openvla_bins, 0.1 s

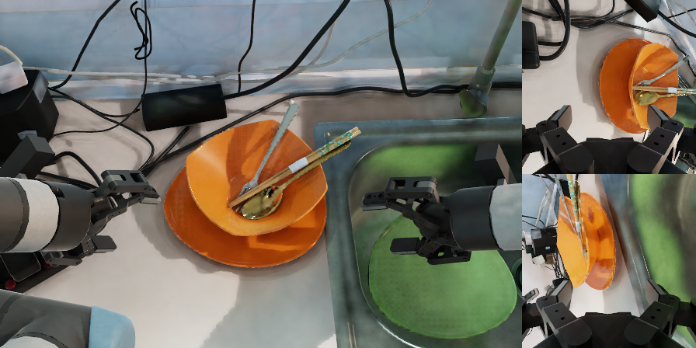R 160 67 797, -77 11 63, 53 67 52, 85. L -167 59 773, 47 10 88, 67 -68 -29, 85. Camera 776, -1 -59 -81

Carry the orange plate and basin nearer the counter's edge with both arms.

128 128 128 128 128 128 255 128 128 128 128 128 128 255
